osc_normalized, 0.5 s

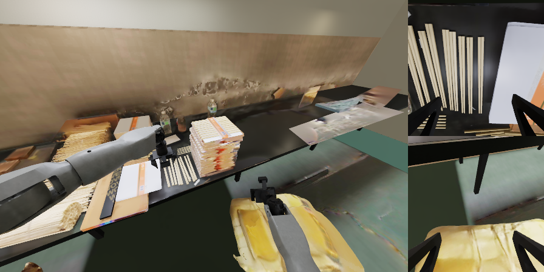R 603 -274 -23, 80 -7 -60, 1 -99 12, 89. L 667 287 135, -1 -1 -100, -40 91 0, 89. Base. Camera 151 61 703, 81 0 -58, 0 -100 0

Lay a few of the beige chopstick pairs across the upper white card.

[0.000, 0.000, 0.000, 0.000, 0.000, 0.000, -0.98, 0.000, 0.000, 0.000, 0.000, 0.000, 0.000, -0.98, 0.152, 0.038, -0.044]
